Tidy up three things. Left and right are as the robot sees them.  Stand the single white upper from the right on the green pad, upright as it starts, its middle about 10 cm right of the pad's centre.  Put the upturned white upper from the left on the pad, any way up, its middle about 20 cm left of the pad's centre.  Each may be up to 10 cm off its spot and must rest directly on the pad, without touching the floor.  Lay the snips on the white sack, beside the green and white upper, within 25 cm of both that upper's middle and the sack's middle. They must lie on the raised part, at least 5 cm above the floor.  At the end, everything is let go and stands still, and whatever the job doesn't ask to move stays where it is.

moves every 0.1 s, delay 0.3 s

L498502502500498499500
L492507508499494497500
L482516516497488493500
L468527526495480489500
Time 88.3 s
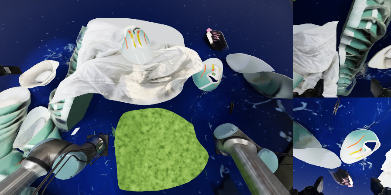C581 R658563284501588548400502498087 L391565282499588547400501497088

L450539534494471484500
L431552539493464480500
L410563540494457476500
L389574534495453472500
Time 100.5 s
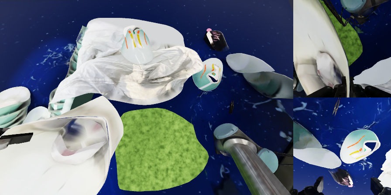C581 R658563284501588548400502498087 L431555235550587495435541563007

hold
hold
hold
hold
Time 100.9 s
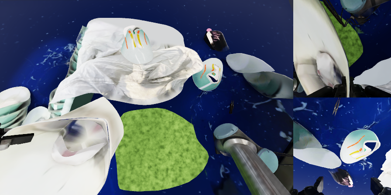C581 R658563284501588548400502498087 L432556235550587494435542564007

hold
L502501502500501500493
L510506505500507502493
L522514509500515503493
L538524513499525506493
L554536515499535508493
L571548512498544510493
L587560505498553511493
L599571493498560512493
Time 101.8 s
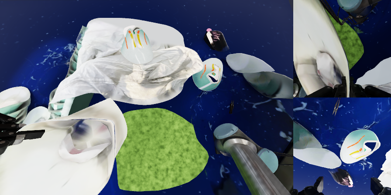C581 R658563284501588548400502498087 L436559237547588488441540570007

L607580479497565512493
L583564478498551510493
L583569465498554510493
L581574451498556510493
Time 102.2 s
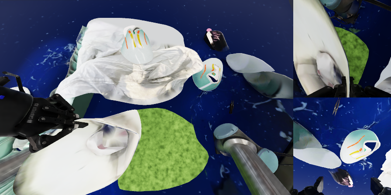C581 R658563284501588548400502498087 L459574239527591468477538590007

L582583437497561511493
L564567446498549509493
L558570438497549509493
L550569433497548509493
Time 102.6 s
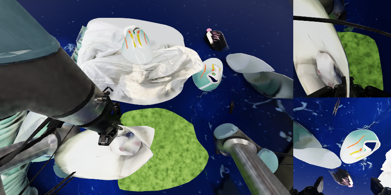C581 R658563284501588548400502498087 L480591230502592460516539591007

L544571428497549510493
L536568428497546509493
L527559436498540508493
L517544451498530506493
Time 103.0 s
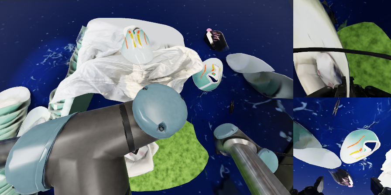C581 R658563284501588548400502498087 L493606217481590461545543578007

L510529468499520504493
L505517481499511503493
L502509490500506501493
L501504495
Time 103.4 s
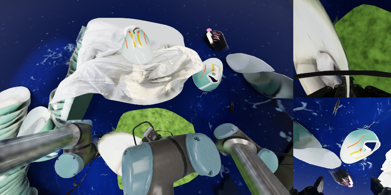C581 R658563284501588548400502498087 L500622201462587470566549557007

L500502498
hold
hold
hold
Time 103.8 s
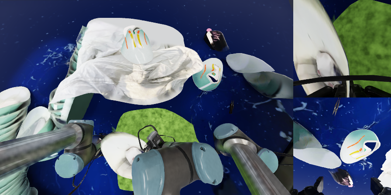C581 R658563284501588548400502498087 L501624198459587471568550554007

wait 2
L500505500
L500511500
L500517501
L500521501
L500523501
L500523501
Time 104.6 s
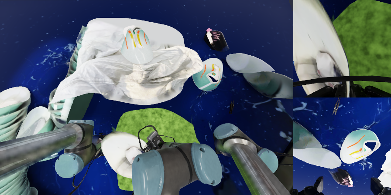C581 R658563284501588548400502498087 L501625198459587472569549553007

L500518501500500501540
L500512500500500501540
L500507500500500501540
L500504500500500501540
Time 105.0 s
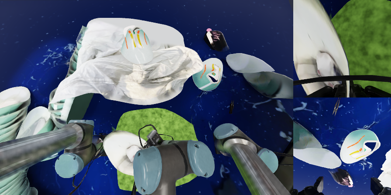C581 R658563284501588548400502498087 L501630198459587472569549553007

L500502500500500500540
L500501500500500500524
L500500500500500500508
L500500500500500500507
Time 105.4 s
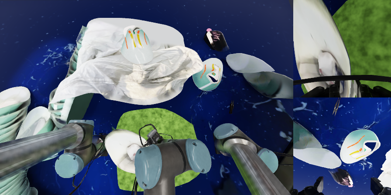C581 R658563284501588548400502498087 L501632198459587472568550553038

hold
hold
hold
hold
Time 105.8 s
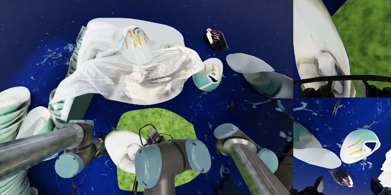C581 R658563284501588548400502498087 L501633198459587472568550553053

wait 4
L503495502
L505489504
L508484505
L509481507
L510480507
L510479507
L511479507
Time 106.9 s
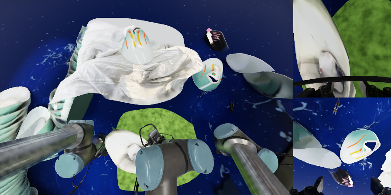C581 R658563284501588548400502498087 L502631199458587472568550553054

L511478507
L509482506
L507487505
L504492503
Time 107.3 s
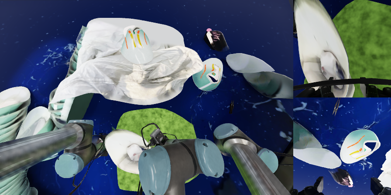C581 R658563284501588548400502498087 L504625200458587472568550553054

L502496502
L501498501
hold
hold
